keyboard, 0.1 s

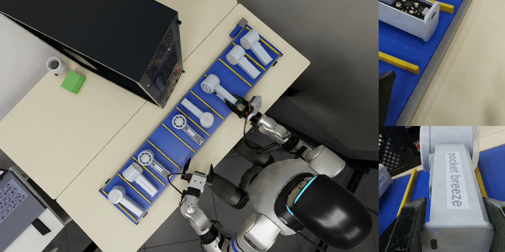R 166 806 150, -79 11 60, 59 33 73, 37. L 44 799 -103, 25 49 84, 96 1 -29, 82. Camera 867, 0 100 6, 100 0 0

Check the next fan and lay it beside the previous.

R> d5 r3 w11 k7 e1 j5 x20
